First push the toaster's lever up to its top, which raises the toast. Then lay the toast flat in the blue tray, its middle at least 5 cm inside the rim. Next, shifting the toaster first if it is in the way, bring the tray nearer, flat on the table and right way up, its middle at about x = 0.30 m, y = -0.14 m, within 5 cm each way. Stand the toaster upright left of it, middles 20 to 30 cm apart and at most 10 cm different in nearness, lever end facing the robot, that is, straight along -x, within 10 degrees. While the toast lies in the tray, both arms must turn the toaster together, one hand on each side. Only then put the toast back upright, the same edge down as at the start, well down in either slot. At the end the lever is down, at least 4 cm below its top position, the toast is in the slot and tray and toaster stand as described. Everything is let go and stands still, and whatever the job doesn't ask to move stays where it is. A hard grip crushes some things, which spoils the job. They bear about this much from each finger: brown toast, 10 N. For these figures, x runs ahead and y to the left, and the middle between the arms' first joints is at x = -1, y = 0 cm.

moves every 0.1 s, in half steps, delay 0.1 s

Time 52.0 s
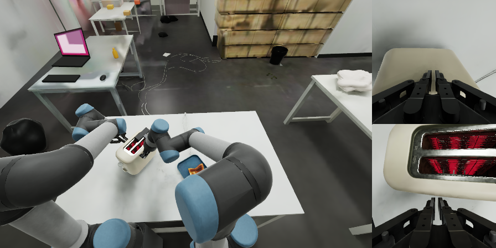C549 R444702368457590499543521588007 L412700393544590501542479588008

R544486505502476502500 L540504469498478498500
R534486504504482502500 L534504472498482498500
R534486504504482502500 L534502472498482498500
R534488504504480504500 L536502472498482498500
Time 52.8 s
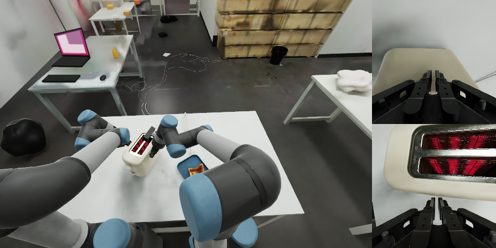C549 R456702369458590491526522594007 L419700388543590509524479595008

R542488505504476504500 L544504465498478498500
R542488505504474504500 L544502465498478498500
R544488505504474504500 L546502465498476498500
R540488505502476504500 L544502467498478498500
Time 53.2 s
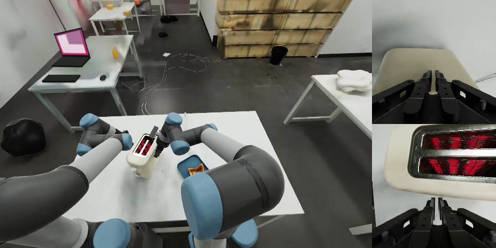C549 R461702369458590487517522596007 L423700384542590513516479596008

R538486505502476504500 L544502467498478498500
R538486506502476504500 L544502467498478498500
R538486506504476504500 L544502467498478498500
R540486507504474504500 L546502465500476498500
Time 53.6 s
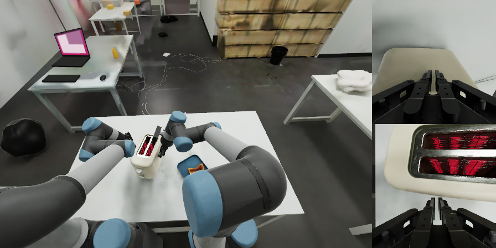C549 R466702369460590482507522597007 L427700381540590516506479598008

R538486508504476504500 L544502467500478498500
R536486508504476504500 L544502467500478498500
R536486508504476504500 L546502467500478498500
R536486508504476504500 L546500467500478498500
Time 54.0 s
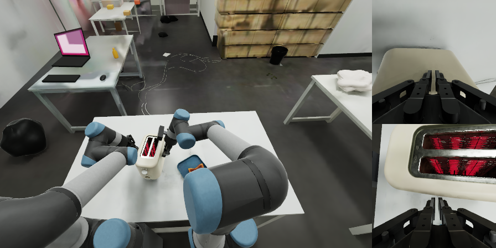C549 R472702370461590479497522597007 L431700377538590521496479598008

R536486506502476504500 L548500467500478496500
R536488506502476504500 L548500469500478496500
R524500506502482502500 L538512474500484496500
R514512505502488502500 L527524482500490498500
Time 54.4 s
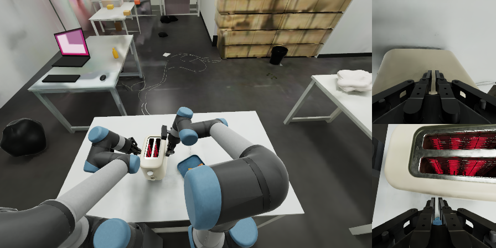C549 R478702370464590475487522597007 L436700374536590525486479597008

R506526502502492502500 L519534489
R500530502 L513538493
R498530500 L510536497
R498528500 L506532496
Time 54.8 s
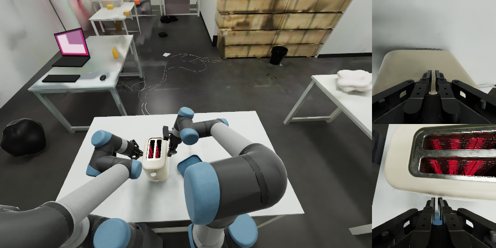C549 R479704371464590474484522596007 L438704373535590526483479596008

R498522498 L504524496
R498518498 L504520498
R500514498 L502516498
R502512498 L498514498
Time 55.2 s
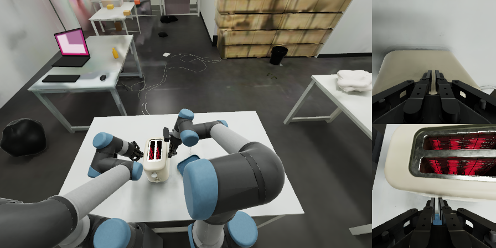C549 R479707371464590474484521596007 L438707372536590526483479596008

R508508499 L492510497
R516504499 L484506497
R528462500 L472464494
R538420499 L462424494
